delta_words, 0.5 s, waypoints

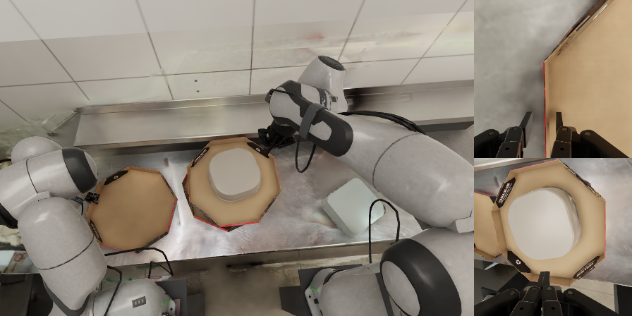R 89 828 410, -36 91 -19, 93 36 1, 1. L -633 1189 350, 3 100 0, 98 -3 -19, 31. Camera 1213, -1 91 42, 100 1 0

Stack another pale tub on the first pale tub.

R right 1 down 8 away 3 tipaway 0 close 1 L right 36 up 65 away 4 tipaway 1 cw 8 tipright 1 open 14
